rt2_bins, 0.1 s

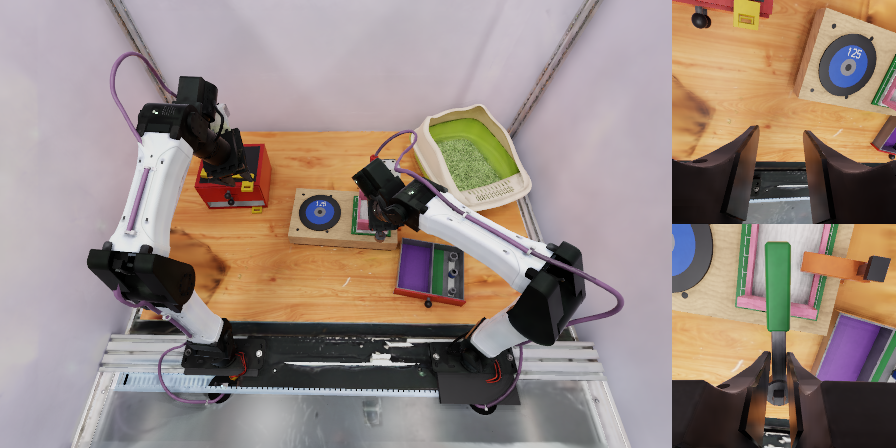R 291 -77 170, 55 7 -83, 10 -99 -2, 12. L 347 254 272, 43 -11 -90, 18 -96 20, 39. Camera -115 11 854, 50 2 -86, 2 -100 -2

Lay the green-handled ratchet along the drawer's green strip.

0 120 113 122 129 127 123 255 128 128 128 128 128 128 137
